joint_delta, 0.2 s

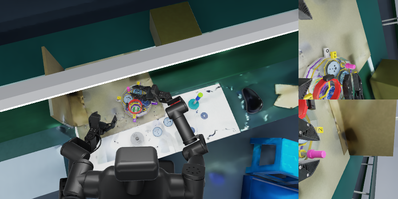R joints -31 -16 34 -72 -17 6 50, 544 79 127, 24 94 -26, 97 -25 0, 40. L joints 23 17 16 -162 46 79 19, 366 217 179, 80 -13 -59, -16 -99 1, 108. Camera 76 -48 1329, 32 1 -95, 6 -100 1

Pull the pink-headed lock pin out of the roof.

R498502501502502501499501
